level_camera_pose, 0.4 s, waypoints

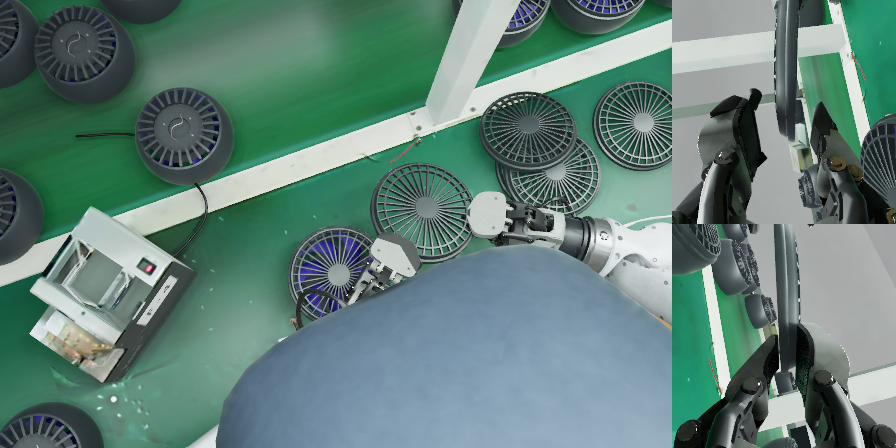R 168 899 160, -97 -17 19, 21 -96 19, 12. L 74 875 114, 51 19 84, -12 98 -15, 34. Camera 1024, 0 99 17, 100 0 0
R542725290403483519521404519012 L518719278551519584488598485034

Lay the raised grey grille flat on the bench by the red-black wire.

R542725290403483519521404519000 L520719281551518584488598486028
